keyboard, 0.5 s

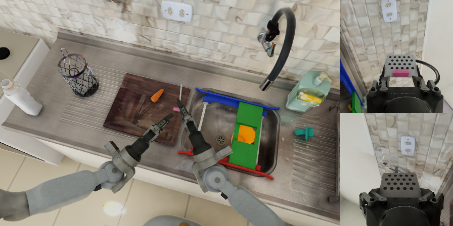R 30 688 358, -43 -31 85, 5 93 36, 92. L 2 708 310, 70 -28 65, -4 -93 -35, 54. Camera 1025, 0 91 41, 100 0 0

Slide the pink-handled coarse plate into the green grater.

R> x41 L> d10 r4 w9
